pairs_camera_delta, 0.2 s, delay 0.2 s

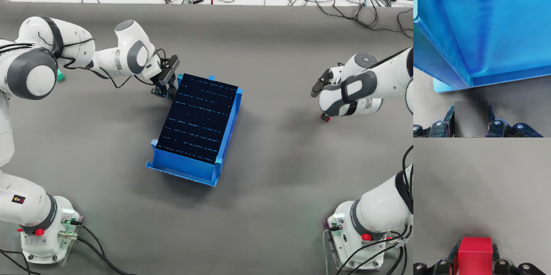R 476 -94 1291, 1 39 92, 61 -73 31, 35. L -144 -181 1335, 36 53 77, -42 83 -37, 35. Camera 1174, 0 -40 -92

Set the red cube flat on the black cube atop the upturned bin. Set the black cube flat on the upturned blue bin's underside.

R: position x=-9 y=-6 z=-11 rotation rx=+0.1 ry=+0.1 rz=+0.5 grip=-35 | L: position x=+0 y=-13 z=-11 rotation rx=+0.4 ry=-0.5 rz=-2.2 grip=-35
